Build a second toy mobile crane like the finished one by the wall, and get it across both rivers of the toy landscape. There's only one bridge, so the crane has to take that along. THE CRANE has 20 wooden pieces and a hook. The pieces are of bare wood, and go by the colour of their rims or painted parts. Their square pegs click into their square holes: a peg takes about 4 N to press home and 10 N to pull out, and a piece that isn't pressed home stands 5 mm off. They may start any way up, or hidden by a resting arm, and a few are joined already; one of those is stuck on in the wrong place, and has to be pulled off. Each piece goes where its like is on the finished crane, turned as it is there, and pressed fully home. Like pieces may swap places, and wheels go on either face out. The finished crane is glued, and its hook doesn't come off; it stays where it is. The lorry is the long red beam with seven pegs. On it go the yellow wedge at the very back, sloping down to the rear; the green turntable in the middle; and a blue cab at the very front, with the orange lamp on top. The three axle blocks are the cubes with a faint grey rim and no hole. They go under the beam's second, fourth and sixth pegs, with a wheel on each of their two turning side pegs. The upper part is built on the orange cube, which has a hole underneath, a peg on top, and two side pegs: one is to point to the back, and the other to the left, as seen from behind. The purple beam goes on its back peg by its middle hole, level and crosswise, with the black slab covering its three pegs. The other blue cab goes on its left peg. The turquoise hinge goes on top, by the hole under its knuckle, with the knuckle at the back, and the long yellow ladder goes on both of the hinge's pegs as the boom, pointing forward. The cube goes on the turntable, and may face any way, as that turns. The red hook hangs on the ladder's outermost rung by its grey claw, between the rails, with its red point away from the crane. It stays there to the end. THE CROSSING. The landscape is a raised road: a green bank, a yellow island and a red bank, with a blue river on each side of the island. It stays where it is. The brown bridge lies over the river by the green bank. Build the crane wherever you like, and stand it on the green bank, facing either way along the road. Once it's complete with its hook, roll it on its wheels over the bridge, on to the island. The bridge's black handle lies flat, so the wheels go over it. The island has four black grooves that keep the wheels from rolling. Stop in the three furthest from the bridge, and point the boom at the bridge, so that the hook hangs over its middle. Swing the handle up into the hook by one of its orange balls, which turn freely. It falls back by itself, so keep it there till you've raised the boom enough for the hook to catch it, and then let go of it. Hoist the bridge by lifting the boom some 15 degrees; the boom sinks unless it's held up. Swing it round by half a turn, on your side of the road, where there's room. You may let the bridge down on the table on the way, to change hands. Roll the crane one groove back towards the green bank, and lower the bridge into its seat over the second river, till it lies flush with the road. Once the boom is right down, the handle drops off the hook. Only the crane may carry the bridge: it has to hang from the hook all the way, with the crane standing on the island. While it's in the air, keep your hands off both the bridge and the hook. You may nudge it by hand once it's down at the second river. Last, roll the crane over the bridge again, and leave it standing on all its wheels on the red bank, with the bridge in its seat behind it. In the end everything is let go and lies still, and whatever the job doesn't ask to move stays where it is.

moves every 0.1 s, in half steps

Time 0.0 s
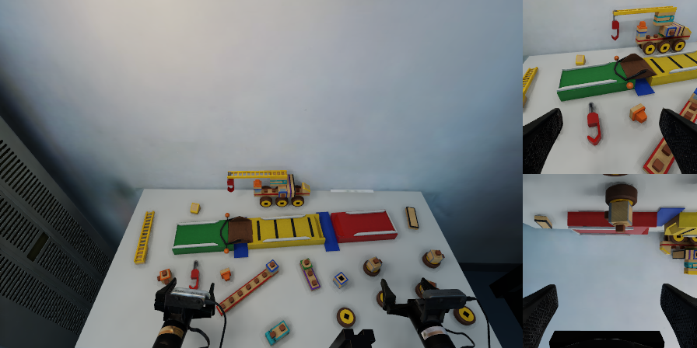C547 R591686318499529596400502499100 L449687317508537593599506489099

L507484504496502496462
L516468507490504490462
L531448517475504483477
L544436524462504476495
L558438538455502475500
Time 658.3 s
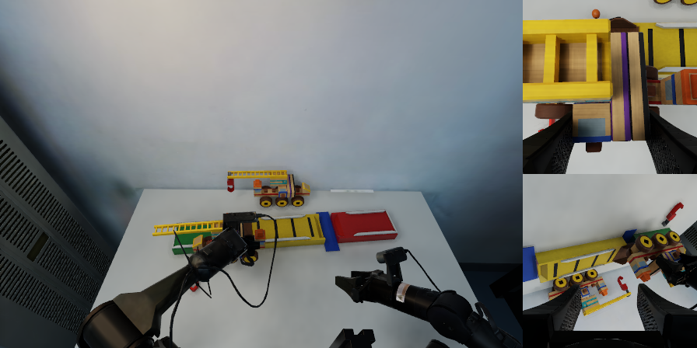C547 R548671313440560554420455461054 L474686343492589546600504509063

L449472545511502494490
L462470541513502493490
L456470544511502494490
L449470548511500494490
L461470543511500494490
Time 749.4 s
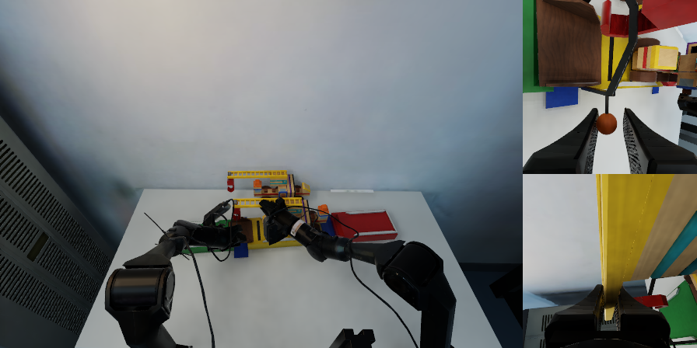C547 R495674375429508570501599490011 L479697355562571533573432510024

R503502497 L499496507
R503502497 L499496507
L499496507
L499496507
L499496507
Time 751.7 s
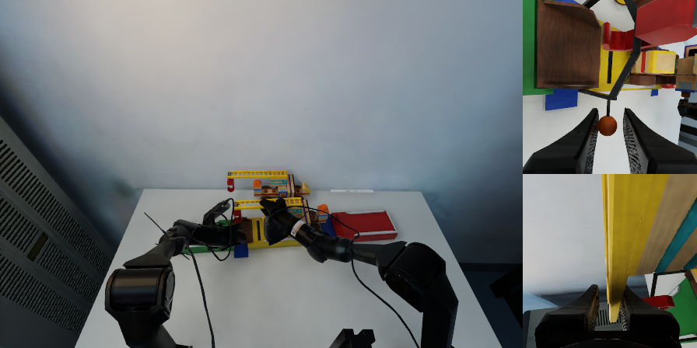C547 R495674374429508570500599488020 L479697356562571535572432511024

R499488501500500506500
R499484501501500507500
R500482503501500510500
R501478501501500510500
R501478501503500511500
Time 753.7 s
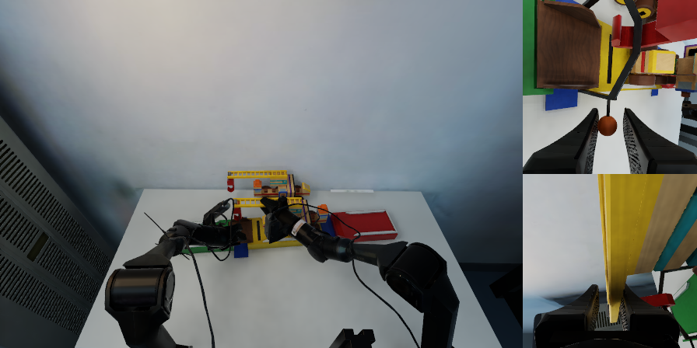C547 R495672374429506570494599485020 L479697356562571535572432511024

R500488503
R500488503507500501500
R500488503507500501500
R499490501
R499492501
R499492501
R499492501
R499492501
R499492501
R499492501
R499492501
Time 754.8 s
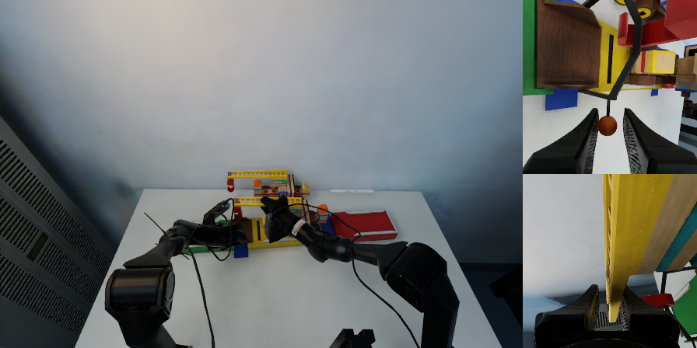C547 R495671374429505571493599487020 L479697356562571535572432511024

R499494501
R499496501
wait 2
R499496499
R500496500500498503500
R500494500
R500492500499500507500
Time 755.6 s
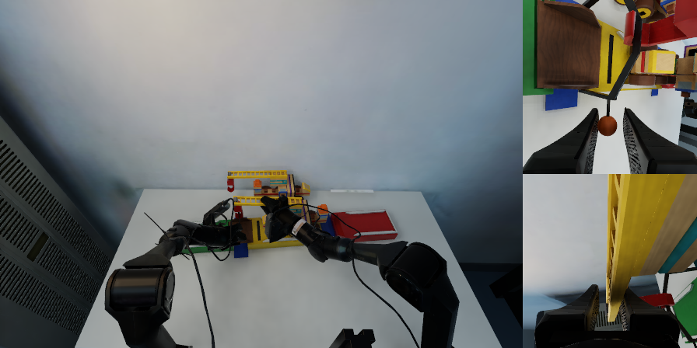C547 R495671374429504570493599488020 L479697356562571535572432511024

R501492501499500507500
R503490500499500507500
R501492499
R501494499
R501494499
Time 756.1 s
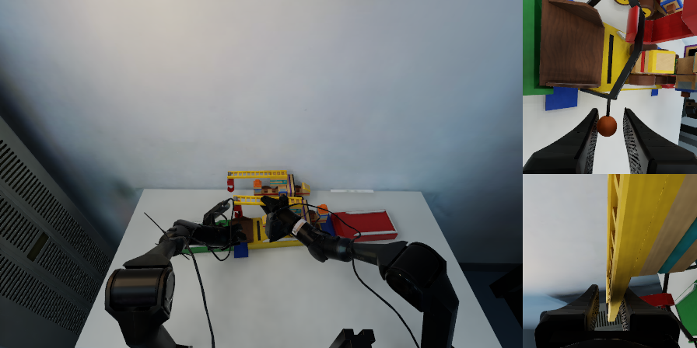C547 R495670375429502570491599488020 L479697356562571535572432511024

R501494499
R501494499
R501496499
hold
hold
hold
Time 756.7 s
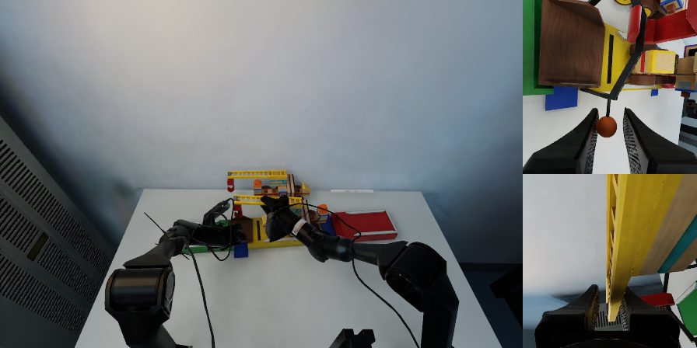C547 R496670374429502570490599487020 L479697356562571535572432511024

L500500500499500499519
L500500500499500499519
L500498500500500500509
L497498500
L490488496
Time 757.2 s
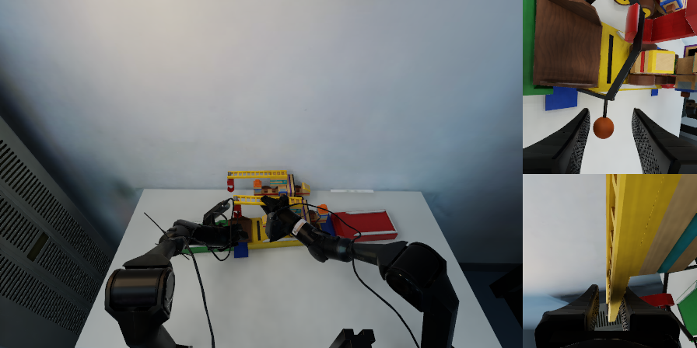C547 R496670374429502570490599487020 L479697356562571535572432510042

L482480490
L466462480
L453450470
L460458475
L460454475
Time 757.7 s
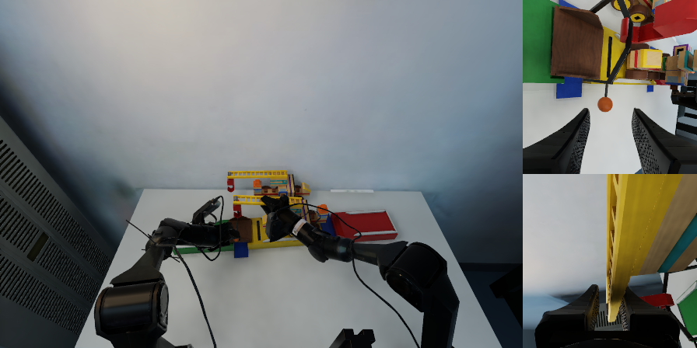C547 R496670374429502570490599487020 L472689352562570535572431511042

L456450476
L455448475
R500498500 L460454477
R501496501500500503500 L467462482
R501496501 L476474487
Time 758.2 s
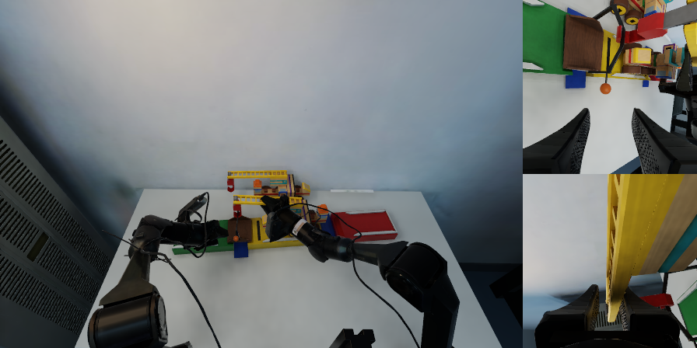C547 R496670374429502570490599487020 L465680348562570535572431510042

R503492500499500507500 L486484492
R504486501500500511500 L493492496
R507482501500500514500 L494496500
R507480501501500516500 L494496500
R507480501501498516500 L494496500
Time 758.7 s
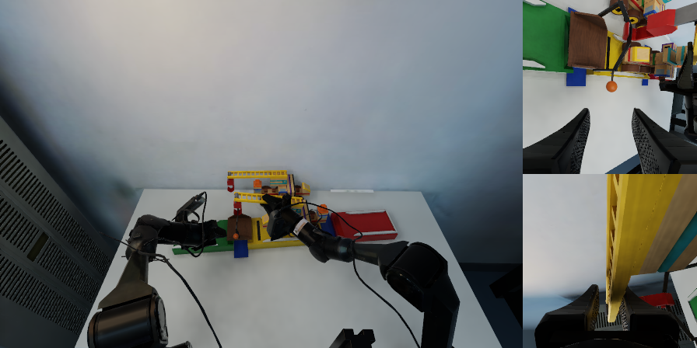C547 R496668374429498570483598486020 L464679348562570535572431510042

R507480501501498516500 L494496500
R507480501501498516500 L494496500
R508482500500500514500 L494496500
R507486501500500511500 L496496501
R506490500501500507500
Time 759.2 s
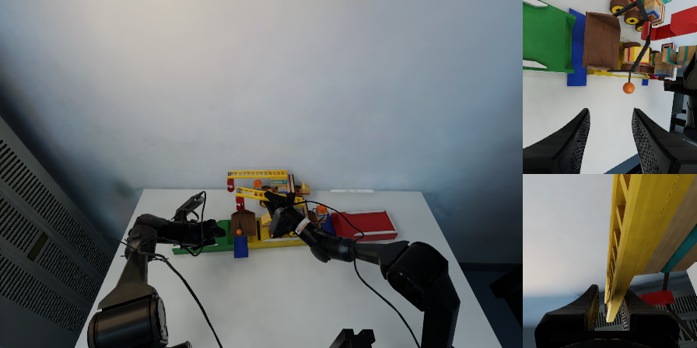C547 R498664375429491570473595486020 L464679348562570535572431510042

R504492501
R503496500
R501496501
R501496501
R501496501
R501496501
R501496501
R501496501
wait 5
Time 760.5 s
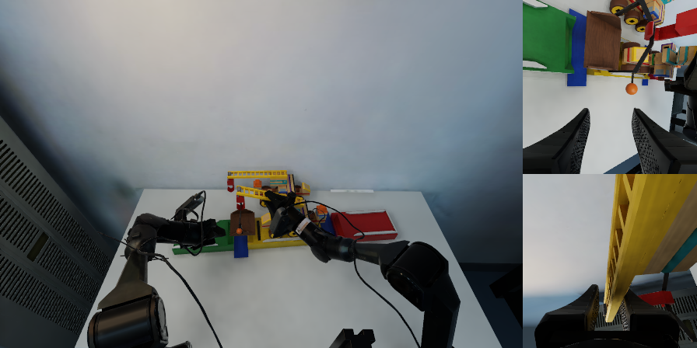C547 R498663375430489570472595487020 L464678348562570535572431510042

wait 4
R503500500499500501500
R504500499
R506502494497498503500
R507502490496496501500
R510506484493492499500
R510506479492490497500
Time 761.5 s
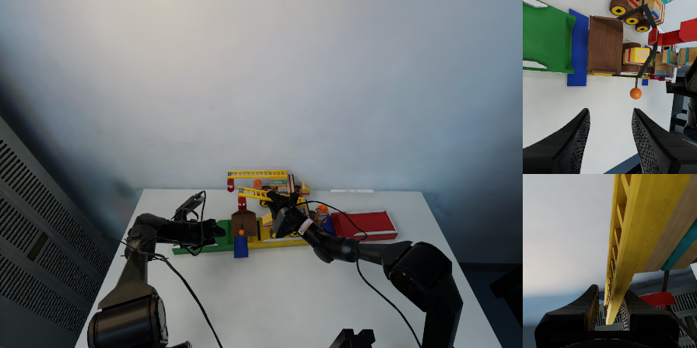C547 R499663374429489569471594485020 L464678348562570535572431510042

R513508473489488497500
R514510469487488496500
R517514466486486492500
R518516465487484487500
R523518466487484484500
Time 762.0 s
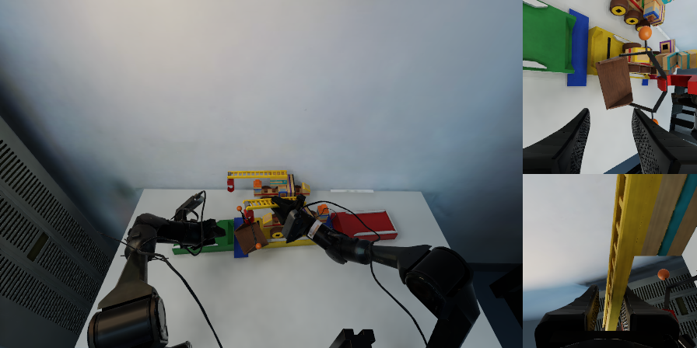C547 R503662367422495562475594476020 L464678348562570535572431510042

R524518467487484484500
R525518469489484483500
R530520470490486482500
R531520472490486482500
R532522473493486482500
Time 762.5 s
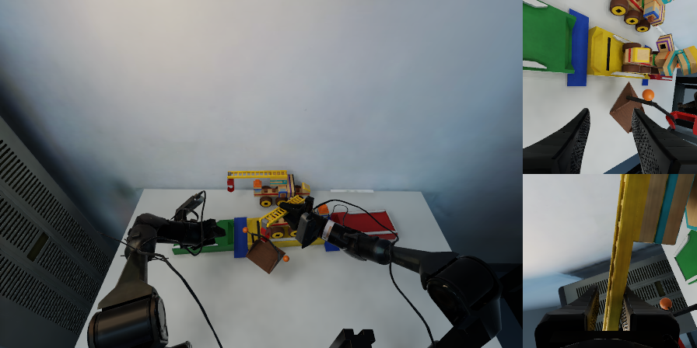C547 R509663361415504553486595471020 L464678348562570535572431510042

R534524477494486480500
R535526479497486480500
R535528482500488480500
R535530482503488480500
R534532483504490482500
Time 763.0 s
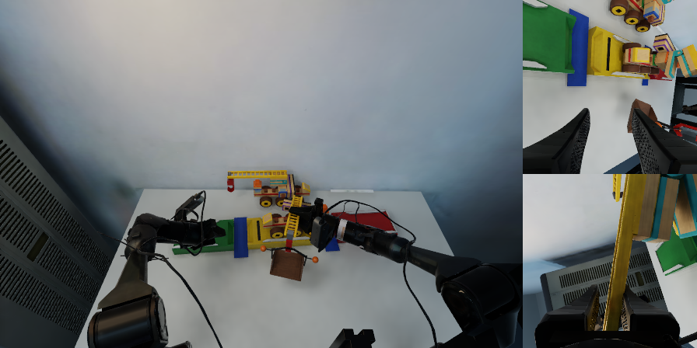C547 R516663357412511545498596473020 L464678348562570535572431510042

R531536486507490482500
R528538489510494484500
R524540490514496486500
R520540491516498487500
R516540493516498490500
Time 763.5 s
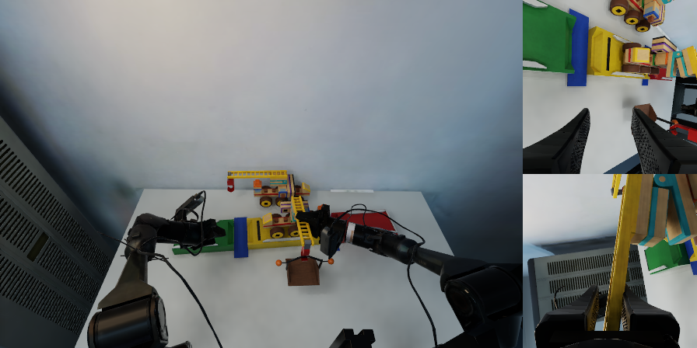C547 R521666354410513541508599486020 L464678348562570535572431510042

R511540494514500491500
R508540497513502493500
R506542500508504494500
R506540503507506496500
R504540504506506494500
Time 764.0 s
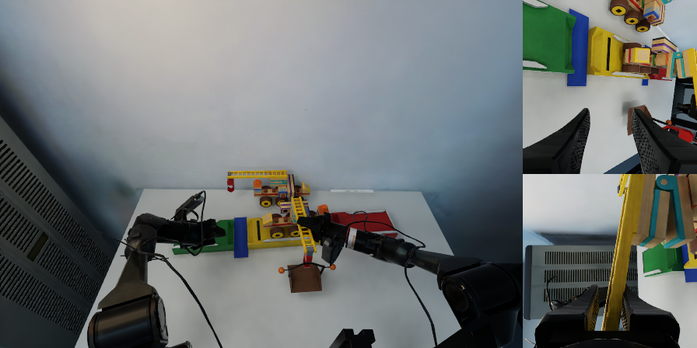C547 R522669352409510541510599499020 L464678348562570535572431510042

R503538503506506494500
R501538501503504494500
R501536501501504496500
R501536501499504496500
R503536503496504496500
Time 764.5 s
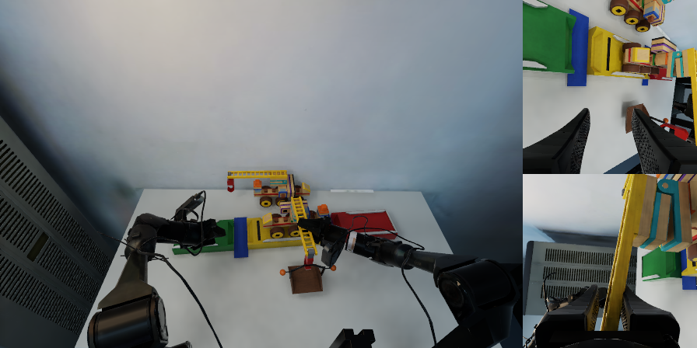C547 R522670352409507542510599506020 L464678348562570535572431510042

R503534503496504496500
R501532504493504496500
R500532503493504496500
R501532504492504494500
R501532504492504494500
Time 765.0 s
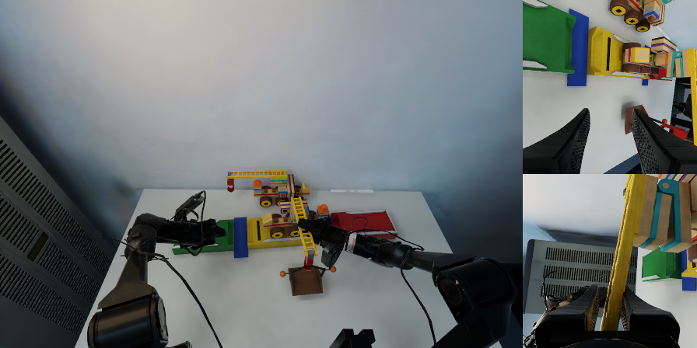C547 R522671352409506541510599508020 L464678348562570535572431510042

R501532504490504496500
R501532504490504496500
R501532504490504496500
R501532504492504494500
R501532504492504494500
R501528504493504496500
R501524504493504496500
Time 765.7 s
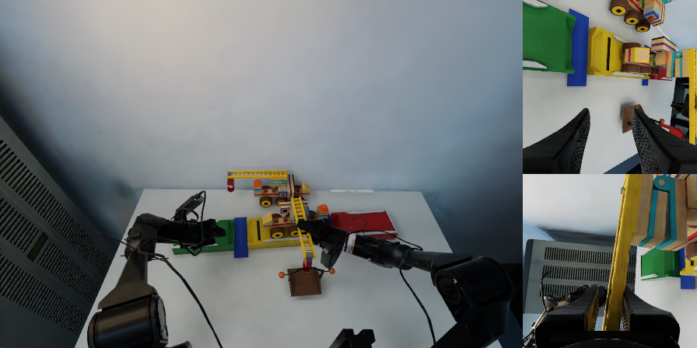C547 R522672352409507541510599507020 L464678348562570535572431510042

R503522503493504496500
R504522504493504496500
R503522506493504496500
R503522506493504496500
R503522506493504496500
R503522506493504496500
R503522506493504496500
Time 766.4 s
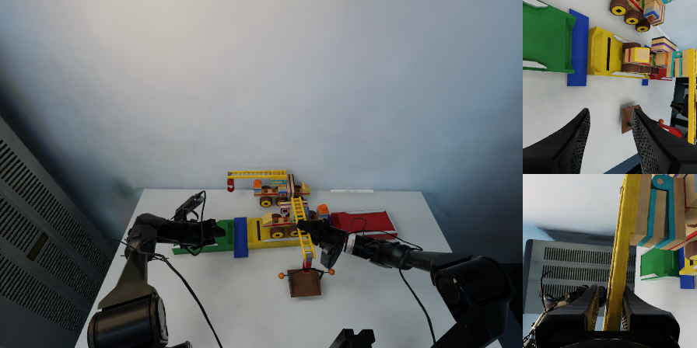C547 R522672352409507541510599506020 L464678348562570535572431510042

R503520503494504497500
R503516503496504496500
R503508503
R501506501
R501506501
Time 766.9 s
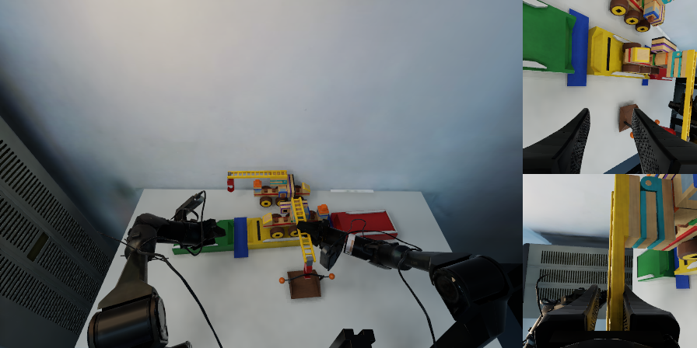C547 R522674352410509542511599504020 L464678348562570535572431510042

R500504500
R500504500
R500504500
R500504500
R500504500
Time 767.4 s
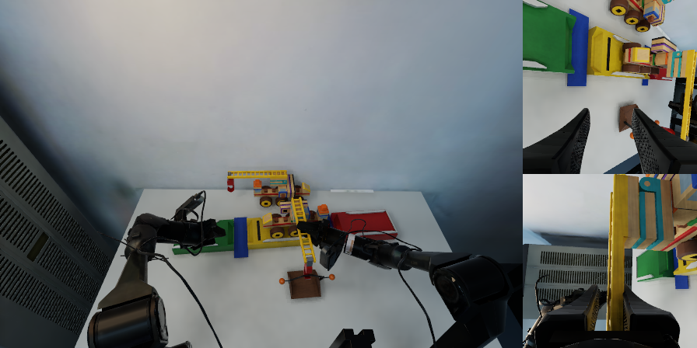C547 R522674352410509543512599504020 L464678348562570535572431510042

hold
hold
hold
hold
hold
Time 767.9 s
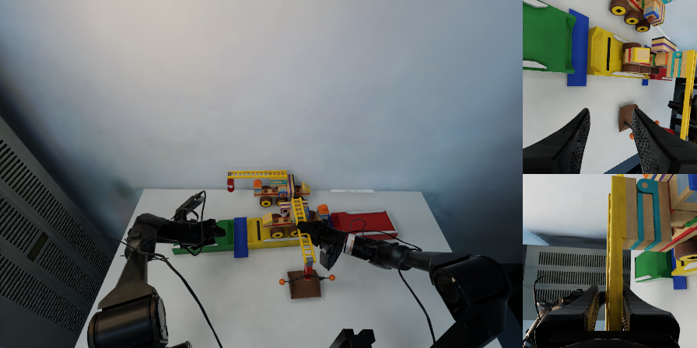C547 R522675353410510543512599503020 L464678348562570535572431510042

R501500499500500500521 L503506497503504508495
R501500499500500500521 L506512497507510516495
R501500499500500500510 L511522497517524534500
L517528500530534549500
R503502497 L520524503543544559500
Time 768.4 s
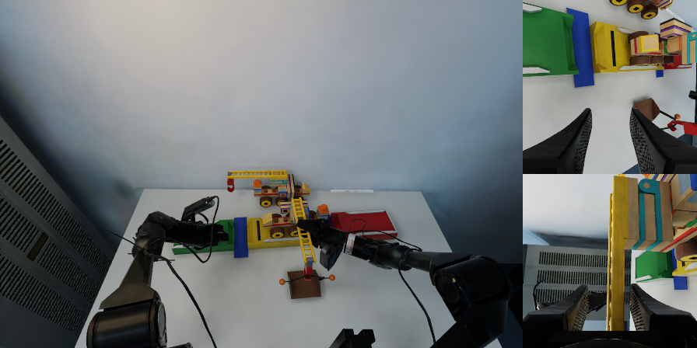C547 R522674353410510543512599504040 L466681347556577532581442498038

R507502496 L520520506548548562500
R523504491 L523508508551550559500
R540502489 L524500513552550558500
R558502481501498499500 L528488517557550554500
R568502474501498496500 L533482518560550551500
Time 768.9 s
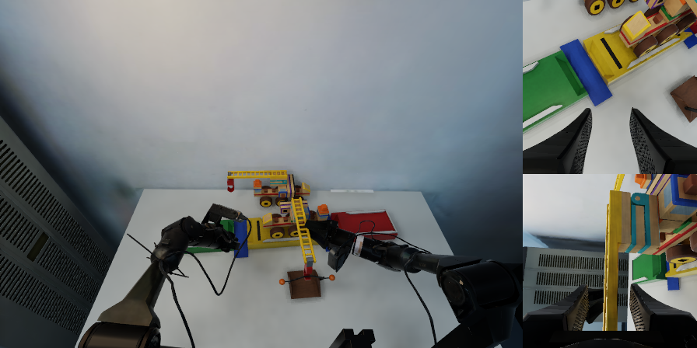C547 R530674352411510545514599504040 L472683348535583544586490450038

R585500477503506492500 L531484520562542545500
R599498483503514489500 L527488521565534539500
R622490497501530493500 L534488514568530531500
R636484508501542499500 L545482508571530522500
R647482508501554499500 L568470489572538510500
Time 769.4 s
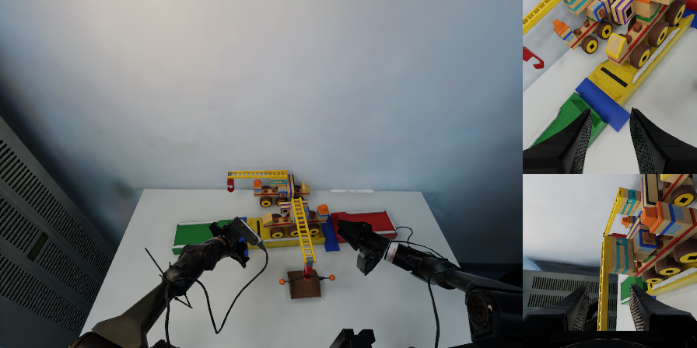C547 R551672352421514560520598505040 L479683350530570565570530435038

R653482502503560497500 L581460476571540503500
R599492497500540497500 L561464479551534497500
R589500493499538496500 L561458481551540500500
R596502488497544494500 L572456481554550503500
R582502488499538496500 L578454490562556517500
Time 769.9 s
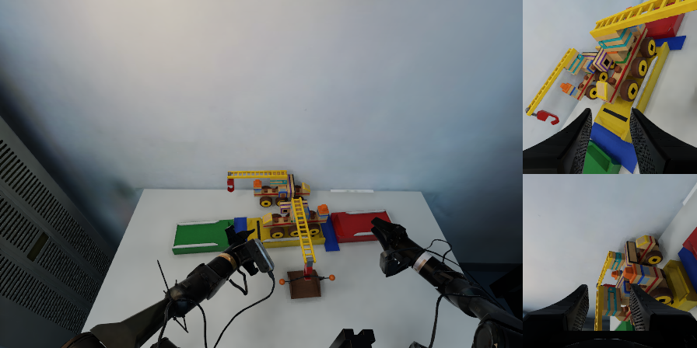C547 R578668351449513585525597500040 L493677347549541577546562437038

R554504491497524497500 L576460500565556525500
R525504494497512500500 L571470503567554532500
R511504497497506503500 L571474500569556532500
R504508499 L571476491569558530500
R504508499 L572476484571560525500
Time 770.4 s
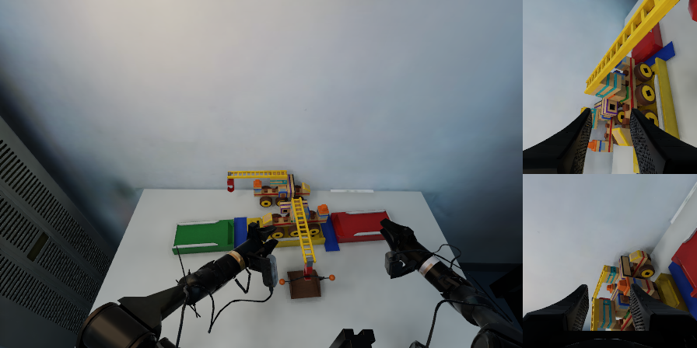C547 R582668350456514589527596499040 L507674347570524567506592460038

R504506499 L569482470568562520500
R504506499 L565488460565562517500
R503506500 L551488460550550510500
R503506500 L537488466537538503500
R503506500 L523488477521522499500
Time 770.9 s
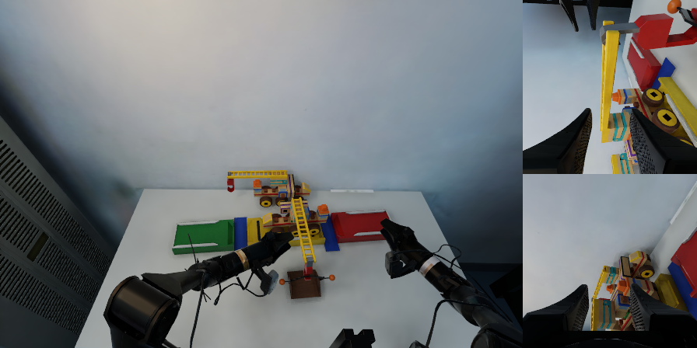C547 R583668350456514589527596498040 L517675342587515546486599495038

R503506500 L513486487513512496500
R503506500 L507486493506506494500
R503506500 L506486494503506494500
R501506499 L504486493503504494500
R500504500 L506488492503504494500
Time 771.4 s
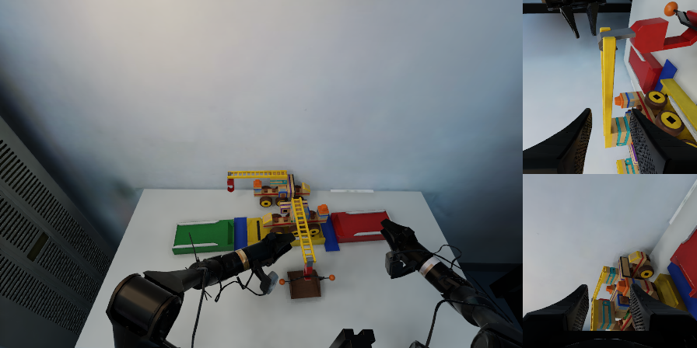C547 R583668350456514589526596498040 L517674341589514544485599498038

L506488492501504493500
L504488493501504493500
L504488493501504493500
L504488493500504494500
L504488493500504494500
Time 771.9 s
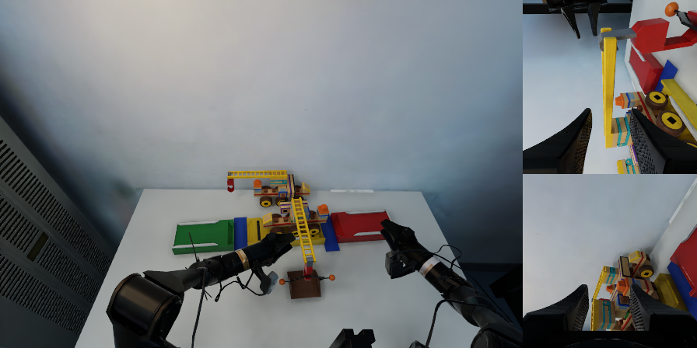C547 R583668350456514589526597498040 L517674341589514544486599498038

L504488493500504494500
L506488494501502493500
L506488494503502494500
L506488494503502494500
L504488496500502494500
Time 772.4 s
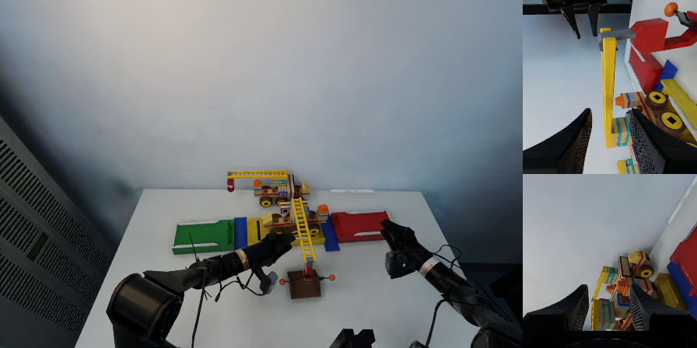C547 R583669350456514589526597497040 L517674341589514544485599499038

L503488494500502494500
L503488494500502494500
L506488494500502494500
L506488494500502494500
L504488493500502494500
L503488494500502494500
L504488496500502494500
L504488496500502494500
L506488494500502494500
L511490497500504494500
L517490500500504494500
L530494507500504494500
L541496510500504494500
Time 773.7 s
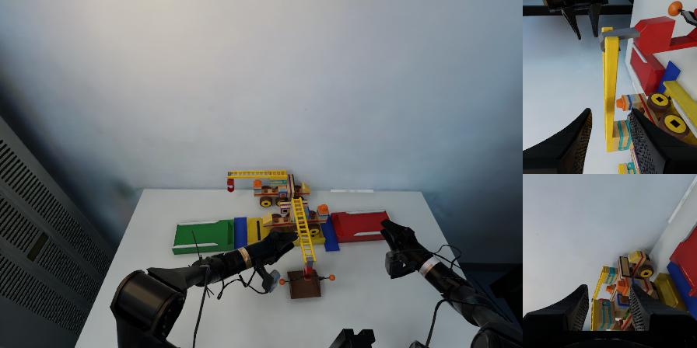C547 R583669350456514589526597497040 L520674342589513543486599499038

L545496514
L544498515
L537498514
L533498513
L523496506501500496495
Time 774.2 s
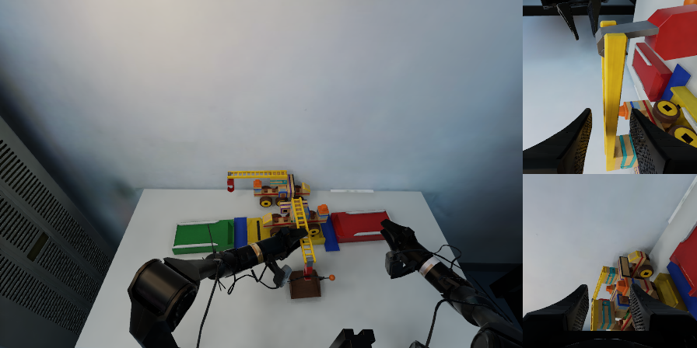C547 R583669350456514589526597497040 L527675346590512543487599499037

L514494500501500496495
L508494497500500497495
L507492496500502497495
L506490497500502497495
L506488494500502497495
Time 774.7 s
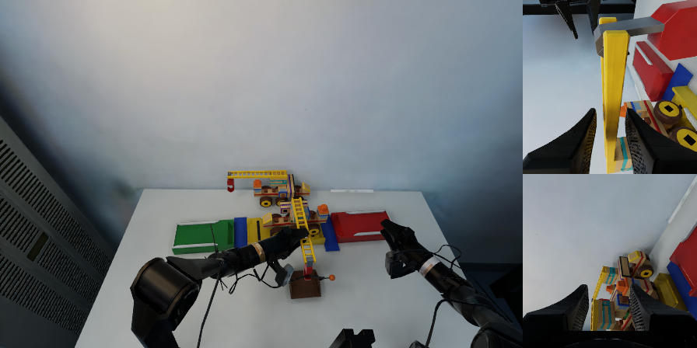C547 R583669350456514589526597497040 L528675347589513543487599499028

L506484494499502496495
L506480494499502496495
L507476493499502496495
L507472493497502494495
L506472492494504494500
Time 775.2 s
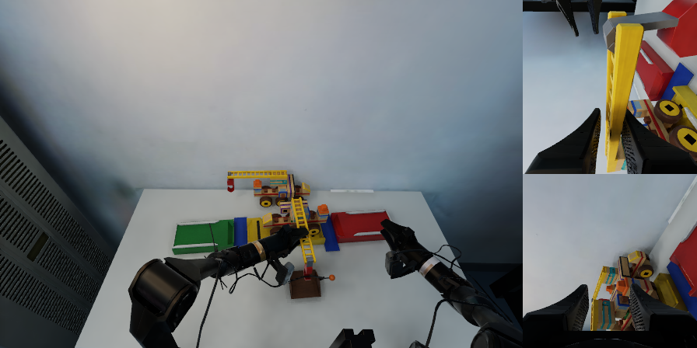C547 R583669350456514589526597497040 L528674347589514544486599496019

L506472492493504496500
L504470493492504494500
L506466494493504493500
L504460496491504492500
L506456497489504492500
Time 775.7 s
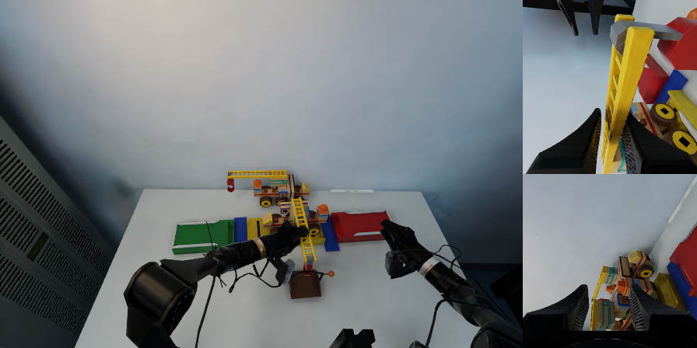C547 R583669350456514589526597497040 L528674347589519542485598488019

L504452499487502490500
L504452499487502490500
L504452499489502489500
L504452501489502489500
L504452501487504490500
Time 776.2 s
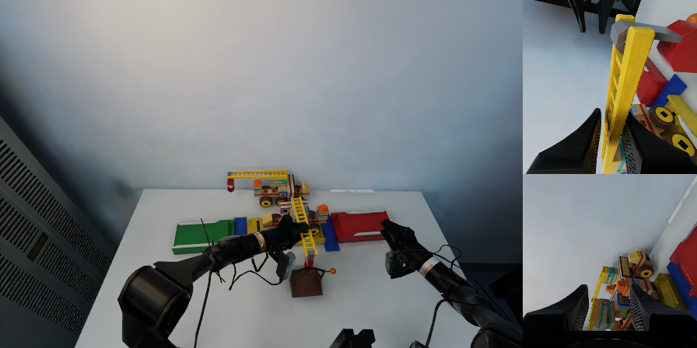C547 R583669350456514589526597497040 L528670349589522540486596477019

L504452501487504490500
L501452501487502490500
L501454501487502490500
L503458500491502492500
L503460500493502493500
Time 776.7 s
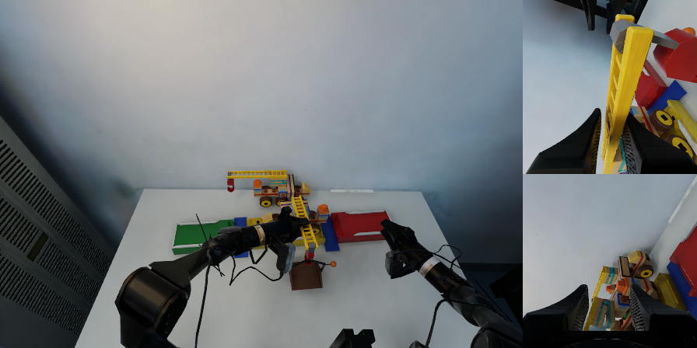C547 R583669350456514589526597497040 L529667350590525537487594468019

L503466497497502492500
L501468496500502492500
L503470494501502493500
L503470494503502492500
L503470494503502492500
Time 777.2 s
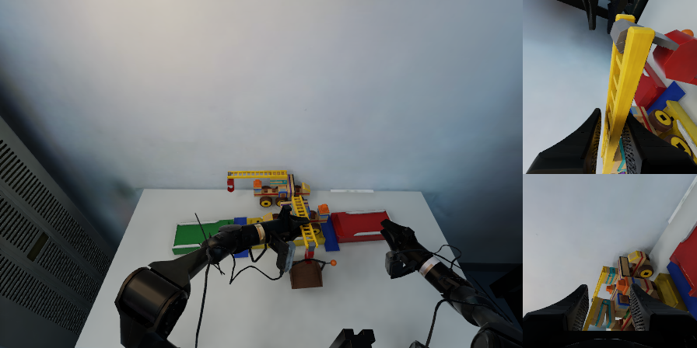C547 R583669350456514589526597497040 L528666350590525537487593466019

L503468494503502492500
L503468494503502492500
L503470494503502492500
L503470494503502492500
L503470494503502492500
L503470494503502492500
L503468494503502492500
L503472494503502492500
L504478493501502493500
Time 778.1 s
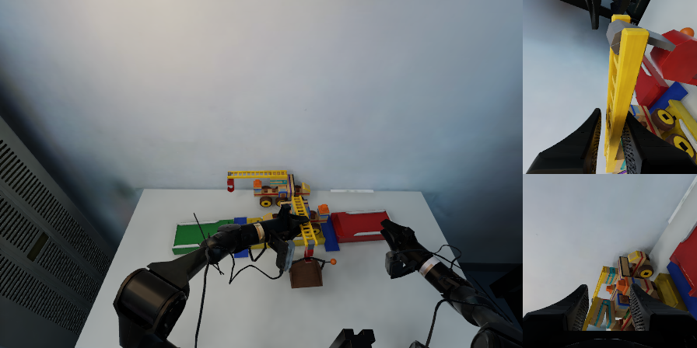C547 R583669350456514589526597497040 L528665351589525537488594467019

L506480492503502494500
L506480492503502494500
L506482492501502496500
L504484493
L504484493
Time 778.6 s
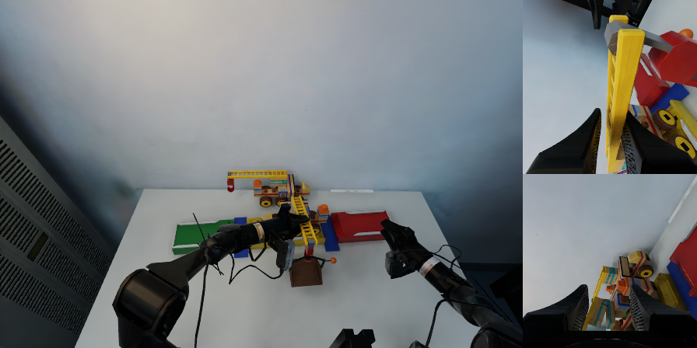C547 R583669350456514589526597497040 L528665351589524538489594466019

L506484494
L507484493
L506484492501504496500
L504486493
L504486493
L506484492503504497500
L508484491504504496500
L511484491503502494500
L516484493504500493500
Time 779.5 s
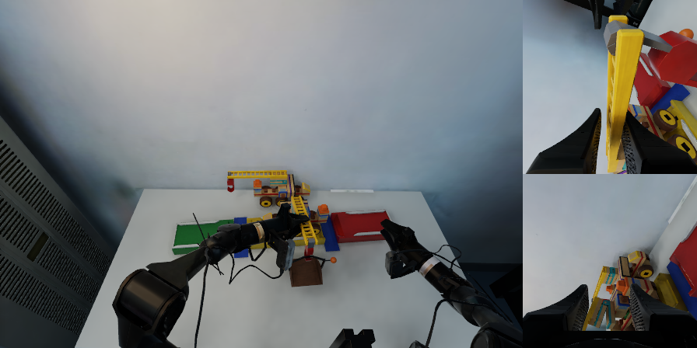C547 R583669350456514589526597497040 L528664351589523538490594467019

L520484494503498492500
L527484496503496492500
L534486494501496490500
L541488498501494487500
L547486501501490487500
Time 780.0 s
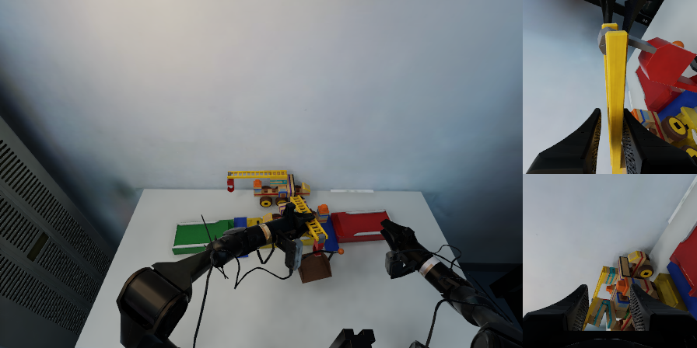C547 R583669350456514589526597497040 L533663352588518543496594467019

L550484507503488486500
L551484511503486486500
L551484517504484484500
L551484520504484484500
L548486523506484486500
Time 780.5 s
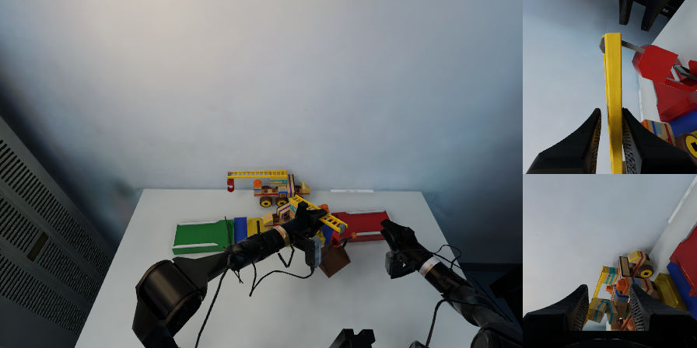C547 R583669350456514589526597497040 L542662355584511554508594468019

L545486525506484486500
L542486528507484487500
L540486531507482487500
L537484534508482486500
L533484535510482487500
